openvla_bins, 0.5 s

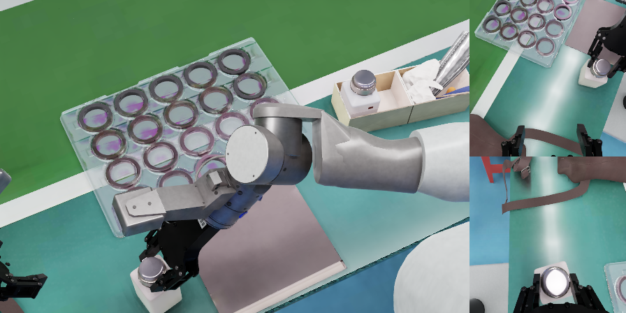R -109 153 958, -57 61 55, -38 -79 48, 39. L -270 132 871, 34 3 94, 80 51 -31, 70. Camera 996, 0 -52 -85

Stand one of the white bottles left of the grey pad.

130 124 124 129 128 127 255 128 128 128 128 128 128 255
